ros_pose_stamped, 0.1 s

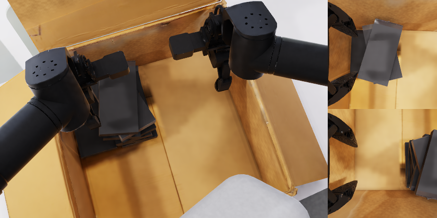R 484 -234 131, 1 7 -100, 99 -12 0, 92. L 517 86 139, 0 -11 -99, -100 8 0, 92. Camera 148 47 1132, 28 -12 -95, -40 -92 0
right_pose: {position: {x: 0.4844, y: -0.2337, z: 0.1314}, orientation: {x: -0.749, y: -0.661, z: -0.026, w: 0.024}}
right_gripper: {position: 0.0924}
left_pose: {position: {x: 0.5174, y: 0.0860, z: 0.1391}, orientation: {x: 0.678, y: -0.733, z: 0.037, w: 0.037}}
left_gripper: {position: 0.0924}

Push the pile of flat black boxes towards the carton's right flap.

right_pose: {position: {x: 0.4844, y: -0.2337, z: 0.1314}, orientation: {x: -0.750, y: -0.661, z: -0.026, w: 0.024}}
left_pose: {position: {x: 0.5164, y: 0.0872, z: 0.1365}, orientation: {x: 0.679, y: -0.733, z: 0.036, w: 0.037}}
